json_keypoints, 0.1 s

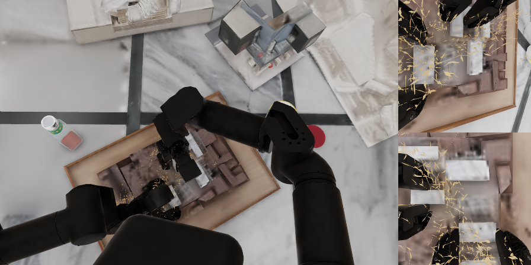R 351 4 59, -12 -6 -99, -48 88 0, 24. L 236 13 50, 29 -52 -80, -87 -49 0, 66. Camera 146 -4 1020, 30 -7 -95, -2 -100 7
{"right": {"points": [365.0, 11.1, 177.5, 361.6, -15.8, 58.6, 340.1, 23.1, 58.7]}, "left": {"points": [200.8, 76.1, 145.5, 198.8, -7.7, 49.5, 273.6, 34.1, 49.8]}}

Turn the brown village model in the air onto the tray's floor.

{"right": {"points": [363.8, 10.4, 172.8, 354.2, -6.2, 53.9, 344.6, 11.3, 53.9]}, "left": {"points": [198.9, 74.8, 142.7, 214.1, 0.8, 46.8, 253.1, 22.5, 46.7]}}
